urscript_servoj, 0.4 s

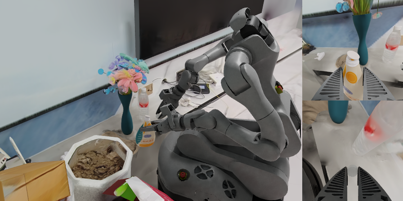R joints -32 -64 -56 -126 62 -53 -32, 436 -183 35, 49 11 -86, 63 -73 27, 30. L joints 97 11 19 -142 10 35 7, 403 96 167, 86 -15 -50, -23 -96 -12, 60. Camera -94 1233 1180, 31 -76 -56, -92 -38 0
servoj([-0.5613, -1.1107, -0.9713, -2.2000, 1.0800, -0.9258, -0.5616]) # right
rq_move(190) # right
servoj([1.6870, 0.1912, 0.3355, -2.4773, 0.1782, 0.6101, 0.1216]) # left
rq_move(127) # left

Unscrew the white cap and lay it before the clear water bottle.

servoj([-0.5547, -1.0911, -0.9884, -2.1645, 1.0415, -0.9015, -0.5304]) # right
rq_move(255) # right
servoj([1.7076, 0.1614, 0.3206, -2.4718, 0.1450, 0.5773, 0.1293]) # left
rq_move(212) # left
